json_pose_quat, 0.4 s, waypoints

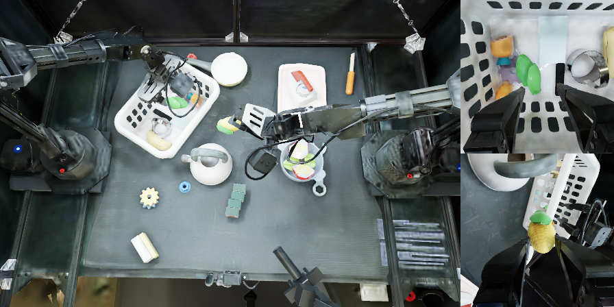R 52 -6 181, 26 67 -69, 8 70 71, 30. L 181 197 78, -10 -15 -98, -87 50 1, 41. Camera -279 -2 925, 32 2 -95, 2 -100 -1
{"right": {"position": [0.052, -0.006, 0.181], "rotation": [0.105, 0.086, 0.916, 0.377], "gripper": 0.030}, "left": {"position": [0.181, 0.197, 0.078], "rotation": [0.079, 0.499, -0.862, 0.040], "gripper": 0.041}}

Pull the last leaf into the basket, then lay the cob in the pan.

{"right": {"position": [0.052, -0.004, 0.183], "rotation": [-0.029, 0.382, 0.836, 0.393], "gripper": 0.000}, "left": {"position": [0.173, 0.181, 0.129], "rotation": [0.133, 0.510, -0.845, 0.089], "gripper": 0.043}}
